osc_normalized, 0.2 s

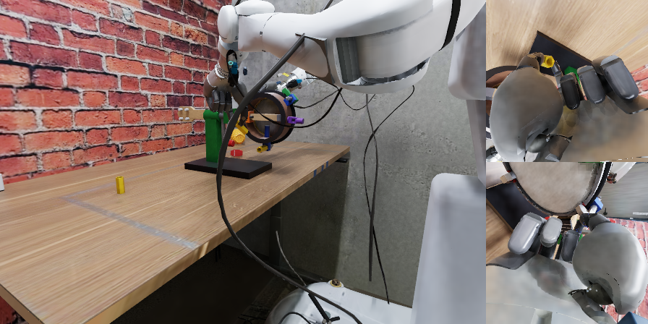R 529 -41 248, -20 96 -21, -65 3 76, 0, tips -53 -160 221, -56 -165 222, -30 -140 134, -6 -137 139, 10 -146 127. L 461 159 176, -17 -10 -98, 97 -21 -15, 15, tips -55 158 215, -56 184 217, -28 153 120, -7 157 116, 12 161 110. Camera 28 820 242, 52 -83 -22, -85 -53 0

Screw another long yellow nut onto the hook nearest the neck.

[0.000, 0.000, 0.000, 0.000, 0.000, 0.000, 1.00, 0.000, 0.000, 0.000, 0.000, 0.000, 0.000, 0.000, 0.000, 0.000, 0.000, 0.000, 0.000, 0.000, 0.000, 0.000, 0.045, -0.016, 0.049, -0.115, 0.131, 0.111, 1.00, 0.000, 0.000, 0.000, 0.000, 0.000, 0.000, 0.000, 0.000, 0.000, 0.000, 0.000, 0.000, 0.000, 0.000, 0.000]
